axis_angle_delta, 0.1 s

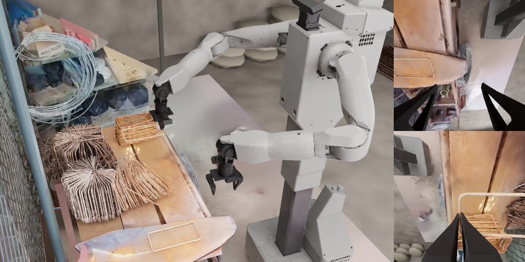R 715 -188 162, 1 0 -100, 100 8 1, 5. L 593 350 182, 0 0 -100, -100 0 0, 88. Base. Camera 1083 1524 1333, -25 -79 -56, -95 31 0

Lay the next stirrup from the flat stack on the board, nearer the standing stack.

right position: -0.5 4.2 -2.8; rotation: 0.12 0.75 -0.65 0.5; gripper: 0.0
left position: -2.5 -0.3 0.9; rotation: -0.02 -0.84 0.55 0.3; gripper: 9.0
